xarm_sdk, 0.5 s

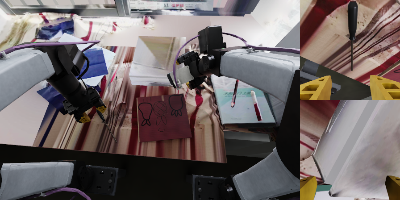R 408 -90 66, 39 36 -84, 69 49 53, 76. L 201 217 97, -20 -16 -97, 64 -77 0, 40. Camera 54 -5 571, 41 7 -91, 8 -100 -4
right.set_servo_cartesian([407.6, -89.6, 65.5, 147.7, -3.2, 127.8])
right.set_gripper_position(694)
left.set_servo_cartesian([201.5, 217.0, 96.6, -179.8, 14.9, 39.9])
left.set_gripper_position(362)

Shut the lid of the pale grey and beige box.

right.set_servo_cartesian([391.6, -91.5, 53.0, 150.7, -3.3, 128.7])
right.set_gripper_position(701)
left.set_servo_cartesian([201.3, 216.9, 96.4, -179.8, 14.9, 39.9])
left.set_gripper_position(368)
